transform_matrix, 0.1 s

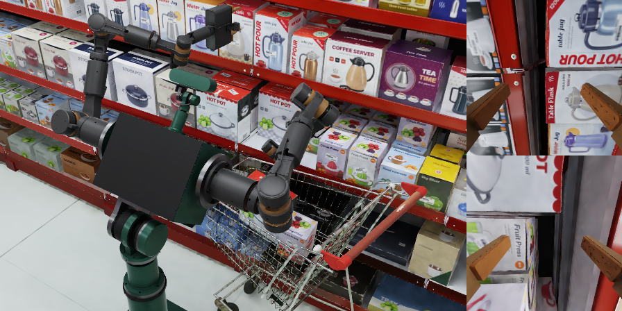R 800 -158 200, 98 22 5, -5 0 100, 72. L 734 114 572, 99 -13 1, 1 2 -100, 72. Base. Head 0 30. Camera -827 -906 1237, 69 46 -56, 55 -83 0
right matrix: -0.215 -0.050 0.975 0.800 0.977 -0.002 0.215 -0.158 -0.009 0.999 0.049 0.200; gripper: 0.072
left matrix: -0.127 0.010 0.992 0.734 -0.992 0.019 -0.127 0.114 -0.020 -1.000 0.007 0.572; gripper: 0.072
base: 0.000 0.000 0.000
head: 0.000 0.522

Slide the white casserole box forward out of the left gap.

right matrix: -0.215 -0.051 0.975 0.800 0.977 -0.002 0.215 -0.158 -0.009 0.999 0.050 0.200
left matrix: -0.126 0.006 0.992 0.736 -0.992 0.030 -0.126 0.114 -0.031 -1.000 0.003 0.569
head: 0.000 0.524
